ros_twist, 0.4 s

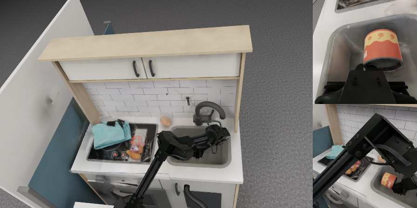R 286 -175 -14, -8 73 -68, 98 -8 -20, 5. Camera -210 -242 855, 64 21 -74, 11 -98 -18

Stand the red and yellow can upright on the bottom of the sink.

twist: {linear: {x: 0.003, y: -0.013, z: 0.040}, angular: {x: -0.57, y: 0.10, z: -0.09}}
gripper: {position: 0.000}
